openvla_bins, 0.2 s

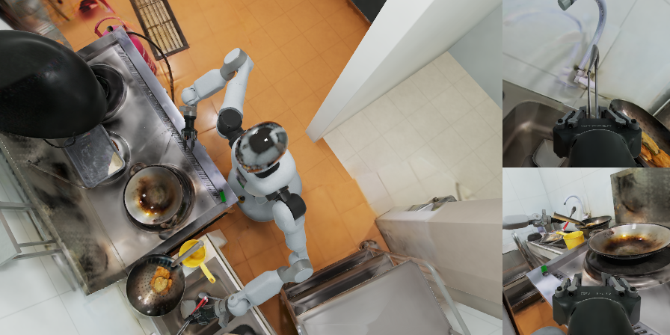R -356 -100 1477, -8 99 15, -96 -12 25, 39. L -324 778 1314, -89 41 20, -46 -82 -34, 24. Camera 1754, 0 -19 -98

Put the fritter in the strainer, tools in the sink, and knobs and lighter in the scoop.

127 95 152 161 116 124 94 130 140 169 133 154 117 0
